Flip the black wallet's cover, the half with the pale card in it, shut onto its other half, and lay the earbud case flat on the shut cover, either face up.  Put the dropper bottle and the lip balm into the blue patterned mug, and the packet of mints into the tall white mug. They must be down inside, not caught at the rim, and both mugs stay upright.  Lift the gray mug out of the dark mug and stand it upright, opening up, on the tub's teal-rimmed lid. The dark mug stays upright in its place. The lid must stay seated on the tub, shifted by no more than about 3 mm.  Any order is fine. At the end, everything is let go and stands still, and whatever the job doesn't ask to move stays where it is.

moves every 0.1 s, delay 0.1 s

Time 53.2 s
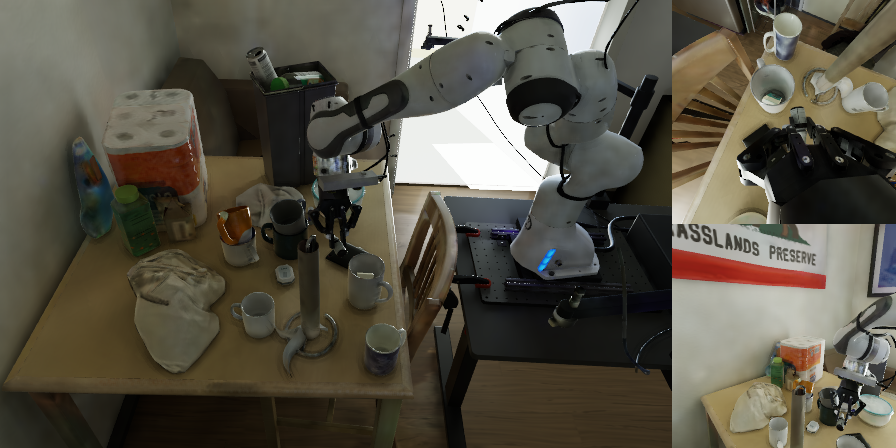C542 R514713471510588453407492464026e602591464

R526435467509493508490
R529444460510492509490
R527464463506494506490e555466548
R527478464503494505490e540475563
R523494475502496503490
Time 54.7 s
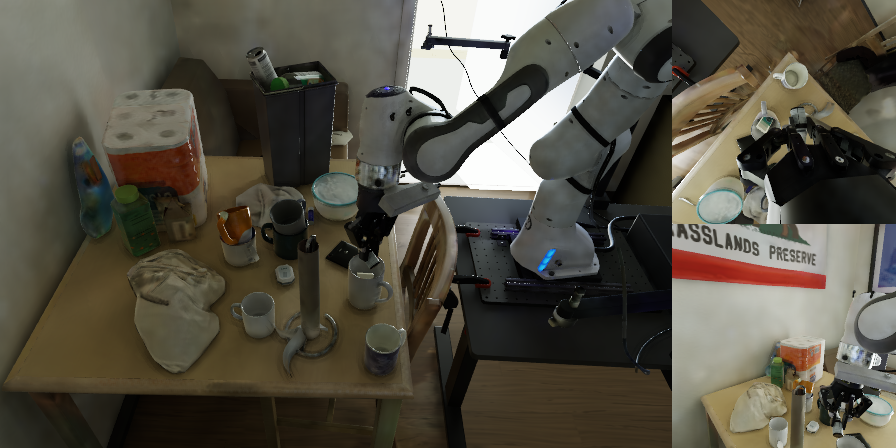C542 R530692436496598483428485433026e639577462

R513508472516491510490
R512509475515493509490
R511516476515494508490
R510522478515494508490e518518467
R509527479515494507490e514520466
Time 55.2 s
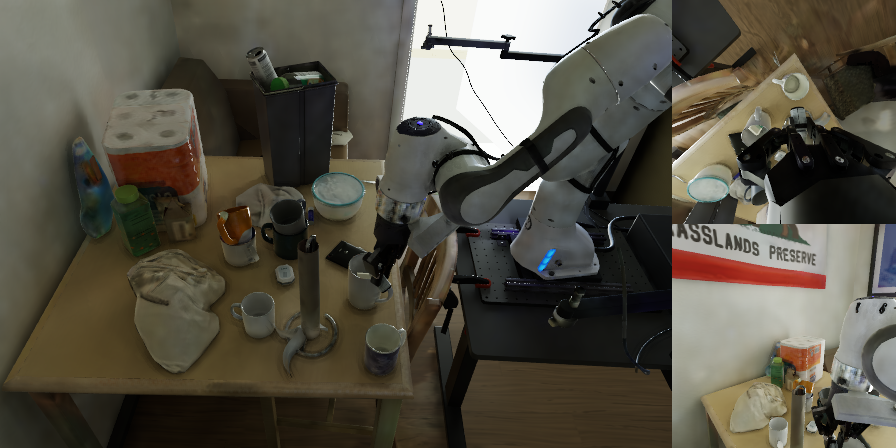C542 R535698422488599495438489422026e646581451

R506531484514494506490
R502530490513496506490
R499526495511497505490
R496521497510498505490
R495516497508499504490
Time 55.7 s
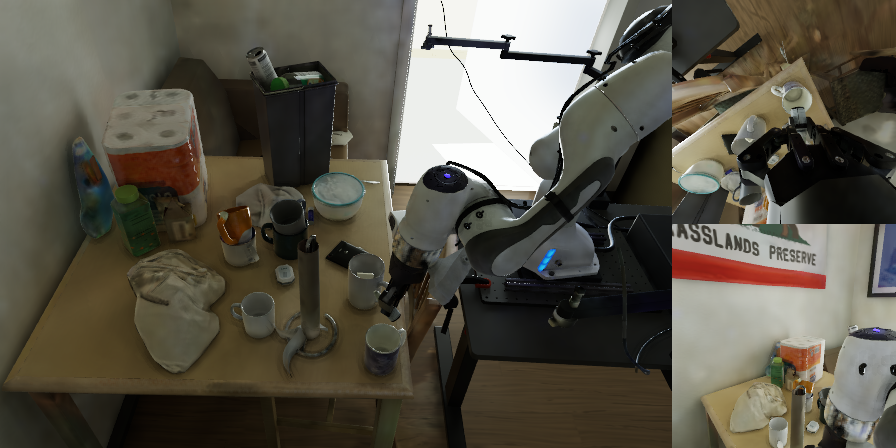C542 R540710416483598506446496416026e648586443

R494512497506500504490
R493510498505500503490
R493508498504501503490
R492507498503501503490
R493507497503501503490
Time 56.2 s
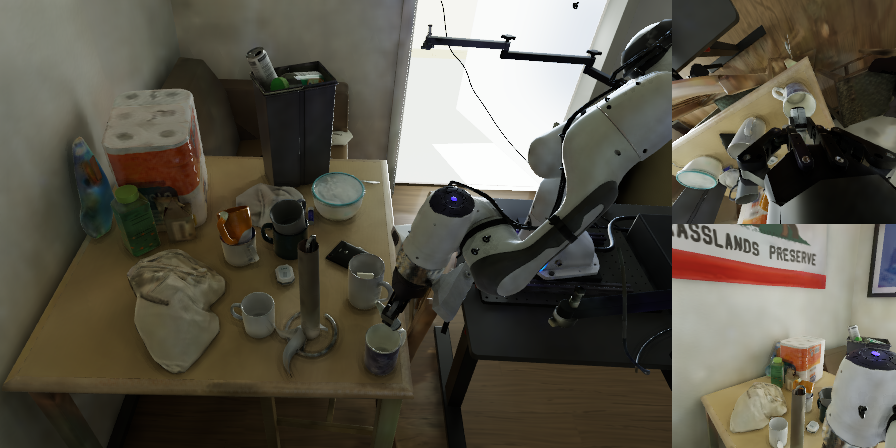C542 R540715415482598510448499415026e648590438

R493507497503501502490
R493506497503501502490
R493504497502502502490
R493501498501502503490
R493500498501502503490
